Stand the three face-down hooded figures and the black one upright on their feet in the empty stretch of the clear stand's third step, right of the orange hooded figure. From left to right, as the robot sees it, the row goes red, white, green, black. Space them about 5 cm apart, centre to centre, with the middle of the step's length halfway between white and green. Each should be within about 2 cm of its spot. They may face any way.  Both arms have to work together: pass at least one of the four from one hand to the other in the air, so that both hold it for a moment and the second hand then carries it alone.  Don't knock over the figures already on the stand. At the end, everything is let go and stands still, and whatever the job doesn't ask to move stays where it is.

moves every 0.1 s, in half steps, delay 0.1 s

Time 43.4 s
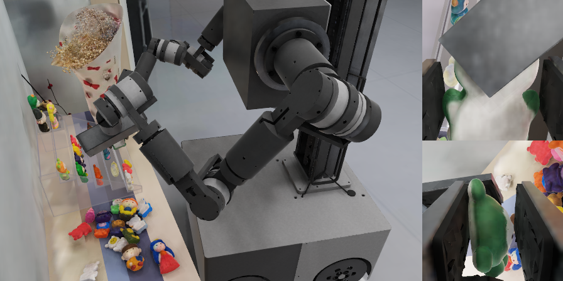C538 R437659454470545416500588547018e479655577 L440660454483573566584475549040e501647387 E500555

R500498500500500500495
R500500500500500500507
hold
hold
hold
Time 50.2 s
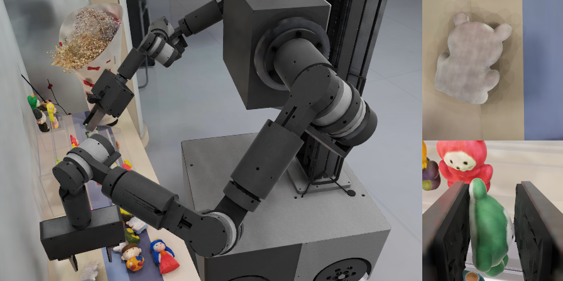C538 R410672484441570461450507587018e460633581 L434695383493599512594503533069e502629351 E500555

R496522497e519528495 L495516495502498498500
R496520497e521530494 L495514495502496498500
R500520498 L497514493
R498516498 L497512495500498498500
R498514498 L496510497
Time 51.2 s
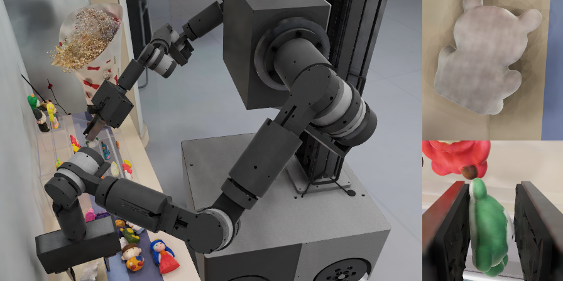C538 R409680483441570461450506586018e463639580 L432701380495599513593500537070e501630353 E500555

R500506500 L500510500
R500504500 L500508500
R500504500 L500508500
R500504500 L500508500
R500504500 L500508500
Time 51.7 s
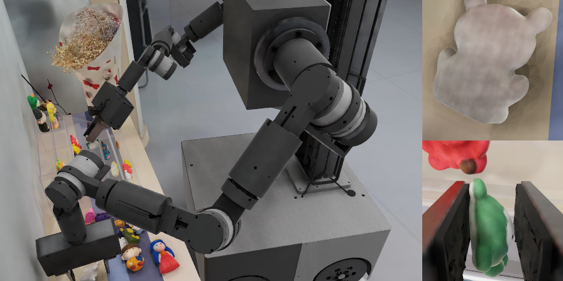C538 R409682483441570461450506587018e465641579 L432703380495599513593500537070e501630353 E500555

R500504500 L500508500
R500504500 L500506500
R500504500 L500506500
L500508500
R500504500 L502508500
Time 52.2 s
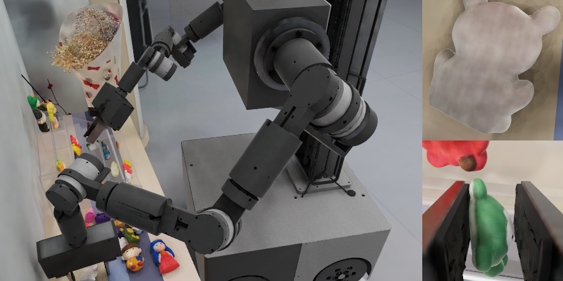C538 R409682483441570461450507587018e465641579 L432704380495599513593500537070e501631354 E500555

R500504500 L502508500
R500502500 L500506500
hold
hold
hold
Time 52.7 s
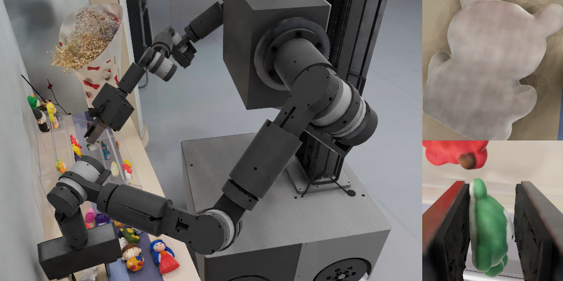C538 R409683483441570461450507587018e465641579 L432706380495599513593500537070e502631354 E500555

hold
R500500500500500502514 L500500500500500500495
R500502500500500502511 L500500500500500500495
L500500500500500500494
L500500500500500500494
L500500500500500500494
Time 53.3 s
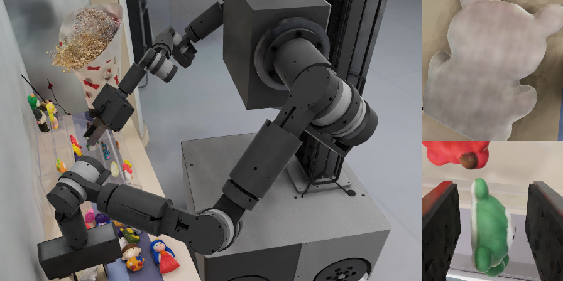C538 R409683483440570460450506586029e465642579 L432706380495599513593500537061e502631354 E500555

L500500500500500500494
L500500500500500500494
L500500500500500500494
L500502500500500500494
L500500500500500500494
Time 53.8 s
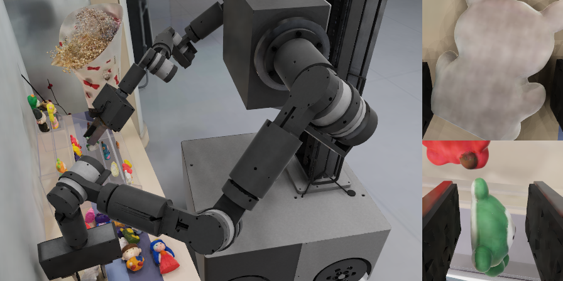C538 R409683483440570460450506586029e465642579 L432706380495599513593500537049e502631354 E500555

L500500500500500500494
L500500500500500500494
L500500500500500500494
L500500500500500500495
L500500500500500500507
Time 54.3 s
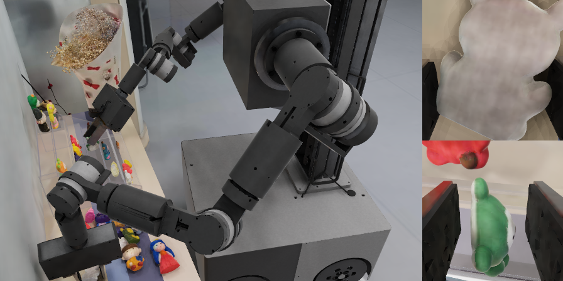C538 R409683483440570460450506586029e465642579 L432706380495599513593500537045e502631354 E500555

R502494502 L506490503
R504488503 L511480504
R502486500 L511476504
R502486500 L511478504
R504486503 L511478504
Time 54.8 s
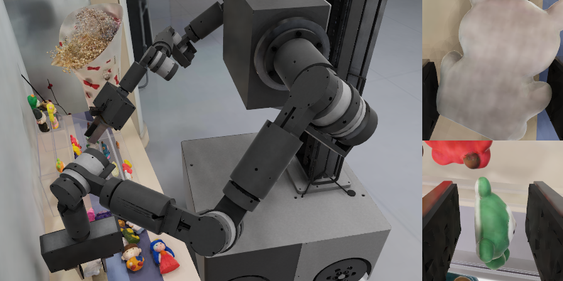C538 R410681483440570461450506586029e465641580 L433701382494599514593501536045e502631353 E500555

R504488503 L513476504
R504488501 L513476504
R504488503 L511478504
R502492502 L506488501
R502494500 L506490501
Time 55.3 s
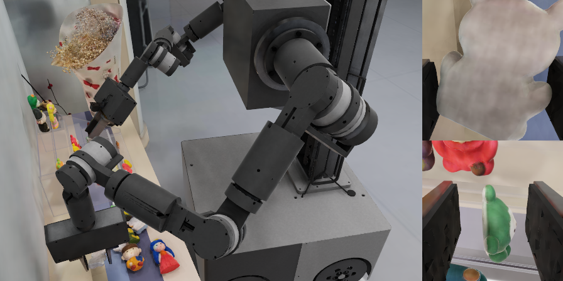C538 R411678484440570460450506586029e464640580 L437696384494599514593500536045e504630350 E500555

R502492500 L508486503
R502490500 L508484503
R502492502 L508486503
R502494502e507508497 L508488501
R502494500e507508495 L506488501
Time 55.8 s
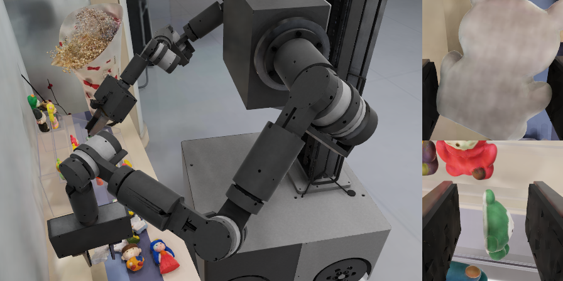C538 R411676484440570461450506587029e464640580 L439692384495599514593500536045e504630349 E500555

R502494500 L506488503
R502494500 L506490503
R500496500 L504492501
R500496500 L504492501
R502496502 L504492503
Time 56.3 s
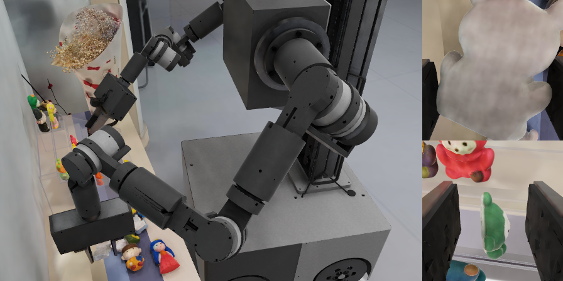C538 R412675485440570461450506587029e465640579 L440690385495599514593500536045e505629349 E500555

R502496500 L502494500
L502494500
R500498502 L504494501
R502496502 L504494503
R502496500 L504494503
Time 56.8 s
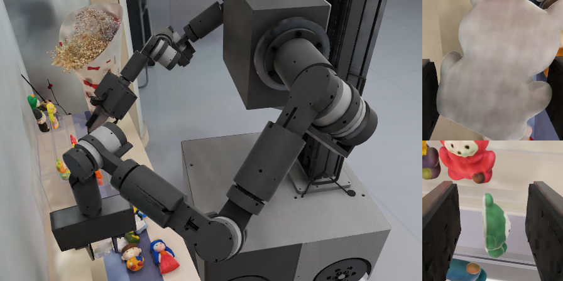C538 R412674485440570461450506587029e464640579 L441688385495599514593500536045e505629348 E500555

R500496500e507508495 L502494500
Re507508495 L502494500
R502498500 L504494501
L504496501
R500498500 L502496500
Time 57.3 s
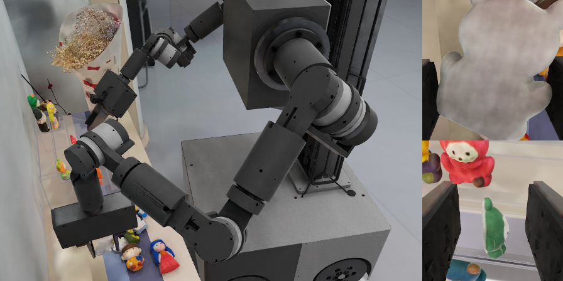C538 R412672485440570461450506587029e465641579 L442686385495599514593500536045e505629348 E500555

hold
hold
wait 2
R505498497496502497500e502502500
R517496485485506493500e508510499
R531492473472510487500e518520501
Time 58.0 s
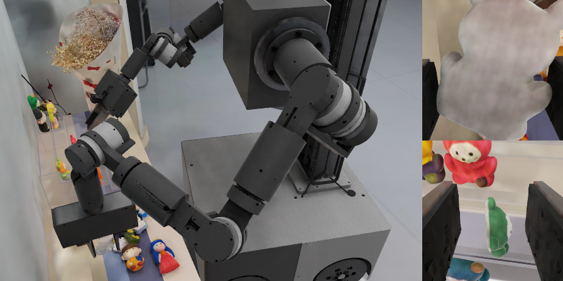C538 R413671484441569460452510587029e466642579 L442686386495599514593500536045e505628348 E500555

R545486464463514481500e526528503
R553478457455518478500e530532501
R557470456450518473500e538536503
R556462461447520470500e542538504
R553456467445522468500e544536506
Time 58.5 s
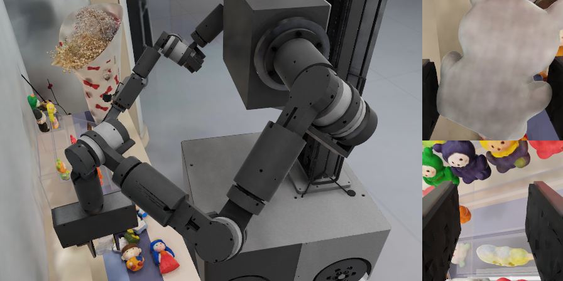C538 R426665474447561441473553580029e473649579 L442686386495599514593500536045e505628348 E500555

R547454474449520466500e542532504
R540456483455518469500e540528503
R530460489460516472500e534524504
R521470494471510478500e528518503
R511482498484506489500e516510501
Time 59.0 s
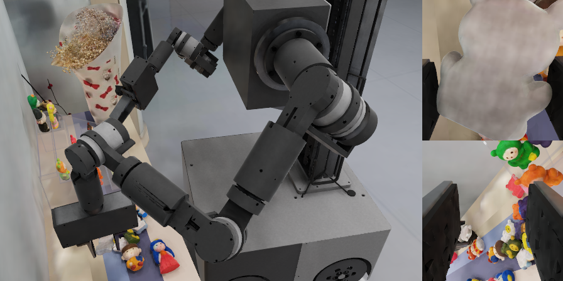C538 R437654468451547426505586551029e483657580 L442686386495599514593500536045e505628348 E500555

R504494499495502495500e506504501
hold
hold
hold
hold
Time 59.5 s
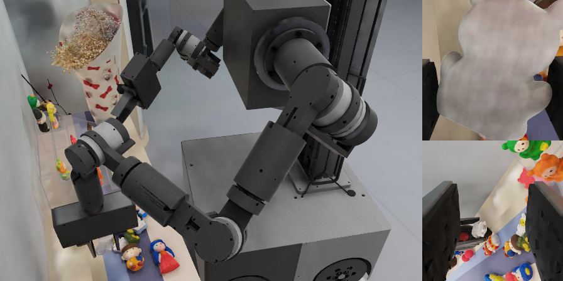C538 R438652468452545425509588546029e485658580 L442686386495599514593500536045e505629349 E500555

L497500518502498502500e499508508
L491500561503498507500e490524531
L483498615508496512500e481542562
L478486665515492517500e477556589
L481464692523488520500e482558609
L488438697529484522500e488554618
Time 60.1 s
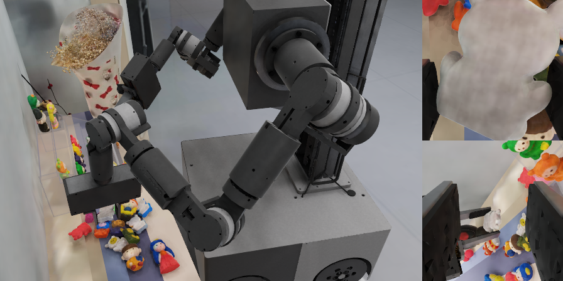C538 R438652468452545425509588546029e485658580 L439684407485597519591506542045e502636359 E500555

L494420684535480521500e496544619
L499410658538480517500e502534608
L501420614533482510500e504520586
L504448568521488506500e504510554
L502482525508496503500e503504519
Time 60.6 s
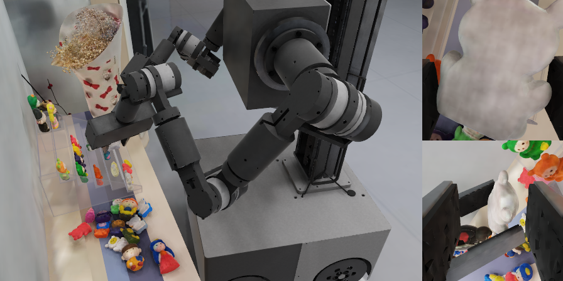C538 R438652468452545425509588546029e485658580 L437662454463582543580504560045e501647389 E500555

L499498504
hold
hold
hold
R496512497500500502510
R493522495500500502510
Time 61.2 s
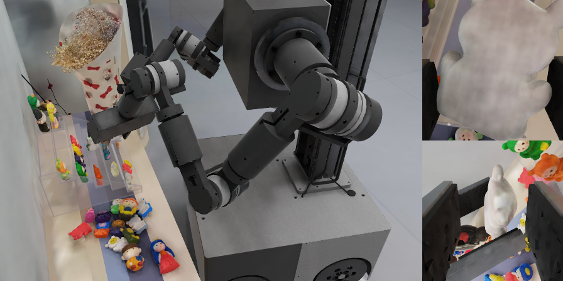C538 R438652468452544424509588546033e485658580 L437661456462581545579503561045e501647391 E500555

R493524493 Le490490478
R492518488 Le489486472
R489514482
R485512481
R489508484
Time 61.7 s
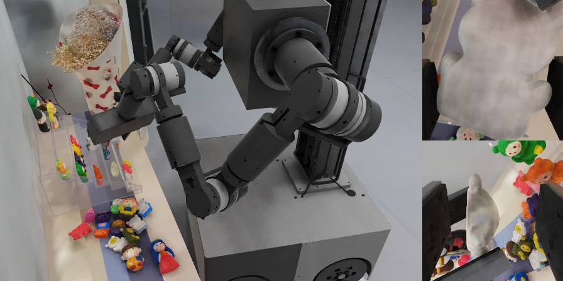C538 R435657465451544425509588546039e486659579 L437661456462581545579503561045e500646387 E500555

R494506489e506504487 Le493490484
R496506491e508504489 Le491488482
R497502493500500500495
R498500498500500500495
R500500500500500500494
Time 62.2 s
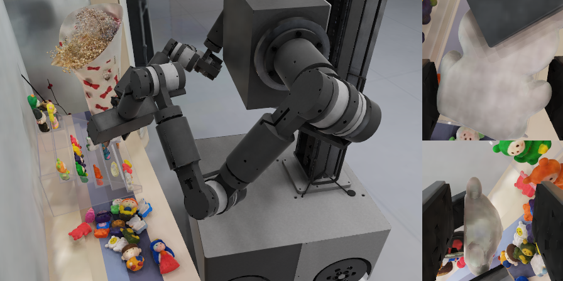C538 R434659462452544425509588546035e486659577 L437661456462581545579503561045e499645385 E500555

R500500500500500500494
R500500500500500500494
R500500500500500500494
R500500500500500500494
R500500500500500500494
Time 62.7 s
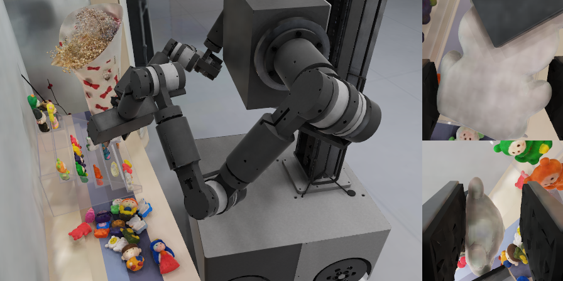C538 R434659462452544424508588546022e486659577 L437661456462581545579503561045e499645385 E500555

R500500500500500500494
R500502500500500500494
R500502500500500500494
R500500500500500500495
R500500500500500500495
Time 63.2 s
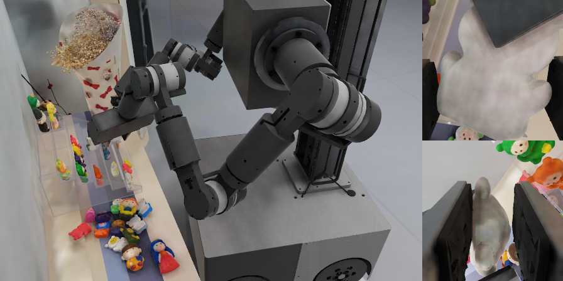C538 R434658461452544424508588546017e486659577 L437661456462581544579503561045e499645385 E500555

R500500500500500500507
hold
hold
hold
L502500500500500500515
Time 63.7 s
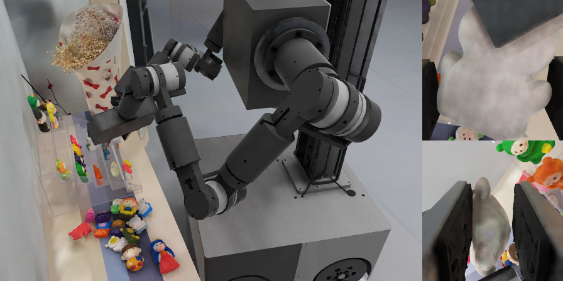C538 R434658461452544424508588546017e486659577 L437661456462581544579503561045e499645385 E500555

L500500500500500500515
L500502500498500500505
hold
hold
hold
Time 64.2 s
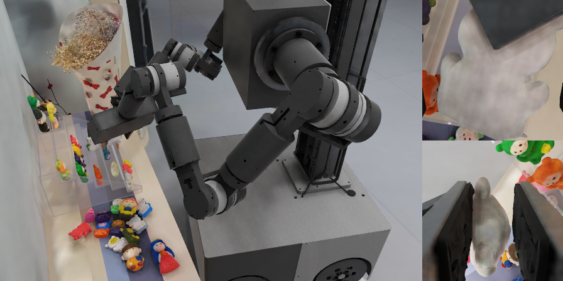C538 R434658462452544424508588546017e486659577 L437661456462581544579503561059e499645385 E500555

L503490496507504497500
R500498500 L503480494511506496500
L503478494511506496500
R500498500 L503480494509506496500
L503482494509504498500
L503484496509504498500e498492477
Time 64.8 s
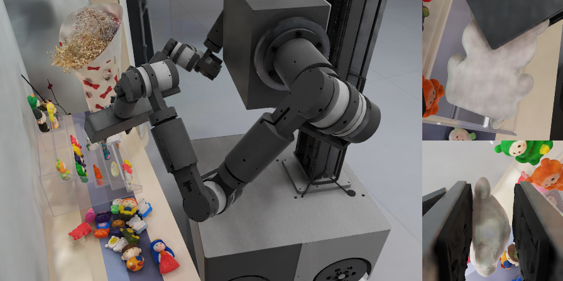C538 R434658462452544425508588546017e486659577 L438656455468578553582496557059e498644382 E500555

L502490498506504499500e498492479
R500498500 L501490496504504499500
L499490496505502497500
L501490496504502499500
L501492496504504499500
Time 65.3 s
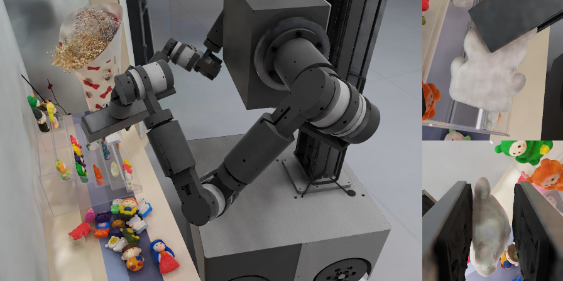C538 R434658462452544425509588546017e486659577 L439653454471576558584491554059e498642379 E500555

L501492496504502499500
R500498500 L501492496504502499500
L500494498
L498494498502502498500
L498494498504502499500
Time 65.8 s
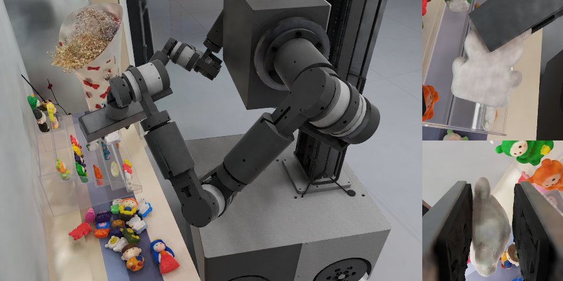C538 R434658462452544425509588546017e486659577 L439651453473574561585488552059e498642378 E500555

L500494498
L500494498504502499500
L500492498
L500494498502502498500
R500498500 L500494498502502498500
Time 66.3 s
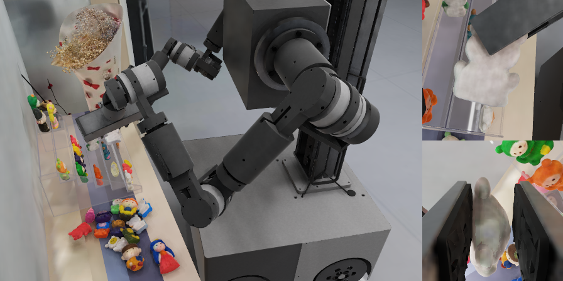C538 R434658462452544425509588546017e486659577 L439649453475572564585486550059e498642377 E500555

L501494496504502499500
L501494496
hold
hold
hold
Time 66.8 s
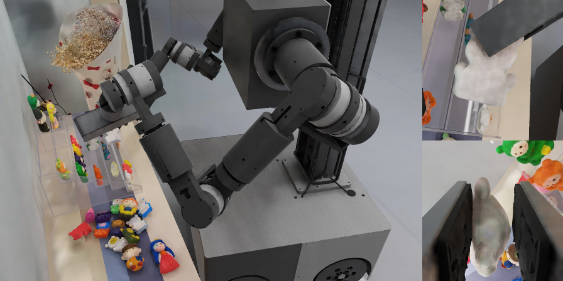C538 R434658462452544425509588546017e486658577 L439648452476571566586484549059e498641377 E500555

hold
L496504497500498498500e498498500
L488510490500490490500e497498504
L477520480495478481500e492494509
L469530470495466475500e492492511
L464536461493458470500e492492513
L466540455492452466500e489490516
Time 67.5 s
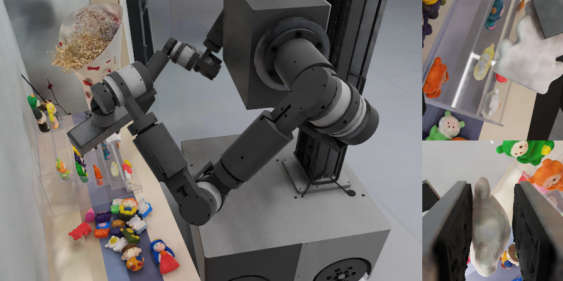C538 R434658462452544425509588546017e486658577 L433654446475577558570472566059e496640378 E500555

L469542449490446464500e487488518
L471542446490444464500e487486518
L478540445490444466500e489486518
L483540446490444468500e489488518
L489534451489446472500e489488516
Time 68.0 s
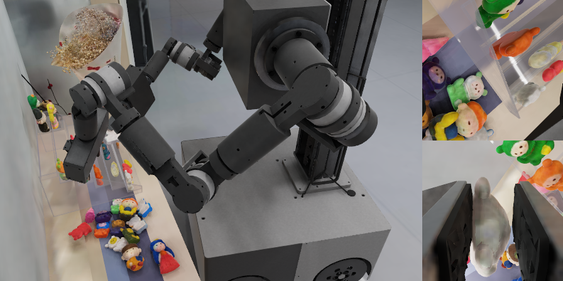C538 R434658462452544425509588546017e486658577 L426665431478590538514464592059e493636383 E500555

L494528456490452476500e491488515
L498520465491462482500e492490513
L501514474492472486500e494492509
L501508486496484491500e497494506
L501502496498494498500e500498502
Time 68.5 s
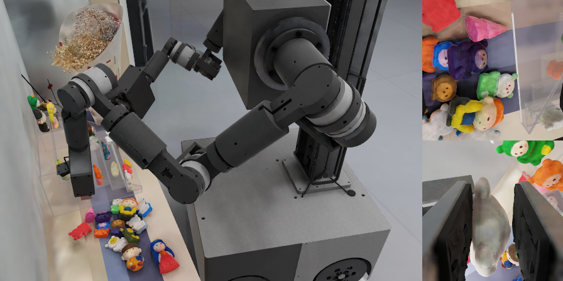C538 R434658462452544425509588546017e486658577 L425671421484596524474473593059e491634386 E500555

hold
hold
hold
hold
L495510495498496498500e498498502
L484534487496482491500e495494507
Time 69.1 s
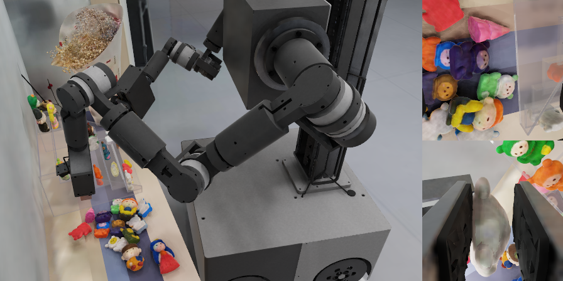C538 R434658462452544425509588546017e486658577 L424671420484596522471474592059e491633386 E500555

L478558476492468486500e494490513
L480574466489464484500e491488517
L485576463487464483500e490484519
L492568464486470485500e491486517
L498542477491482492500e494490511
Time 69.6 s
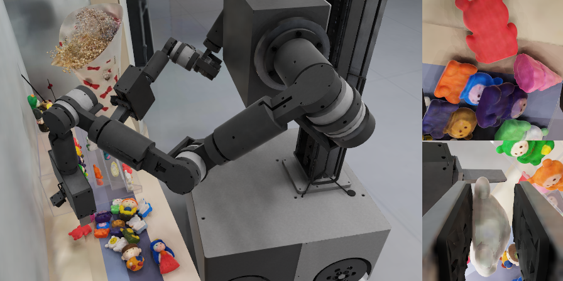C538 R434658462452544425509588546017e486658577 L421689412493599509442489581059e489631390 E500555

L499514492496494497500e499498504
hold
hold
hold
hold
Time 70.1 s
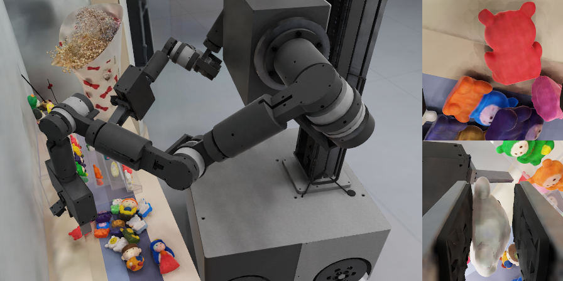C538 R434658462452544425509588546017e485658576 L420692410495600506437492577059e488629391 E500555

R498508498506500503500e495498493
R496526491524494511500e478486476
R492542488547488519500e458468454
R483548495564486528500e446450439
R472540511575484534500e442436430
R460522531583484537500e444426427
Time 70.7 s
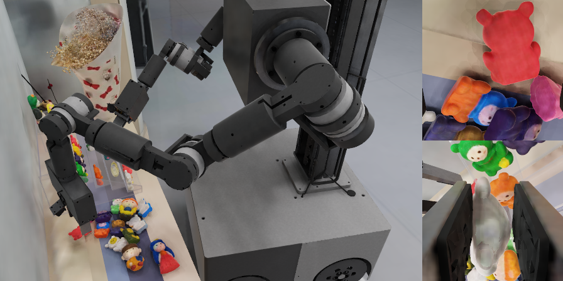C538 R430667461448563442489562578017e477650566 L420692410495600506437492578059e488629391 E500555

R453498546581488537500e456422431
R451476554573492534500e466426439
R460468550557496525500e478440453
R476474530534500516500e489464472
R492488511513500506500e498486487
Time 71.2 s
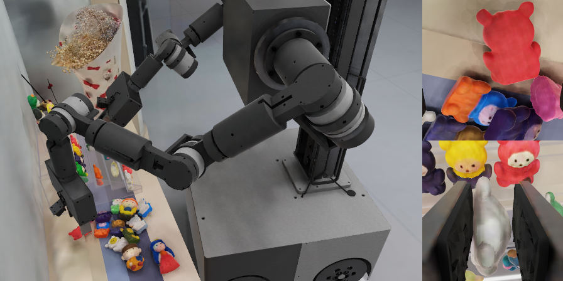C538 R420665473431571483473497596017e467633551 L420692410495600506437492578059e488629391 E500555

hold
hold
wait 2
R497512495 L497510504
R494522491 L493522507
R492524488 L493526507
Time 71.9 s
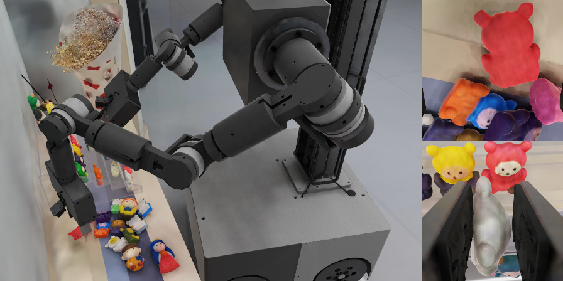C538 R418666474430570486473493596017e467631549 L420694411495600506437492577059e488629391 E500555

R494524489 L493524507e494492489
R494522491 L493522507500502500500e494488487
R493518493 L493518507
R495512495 L496514501
R498514498 L499512504
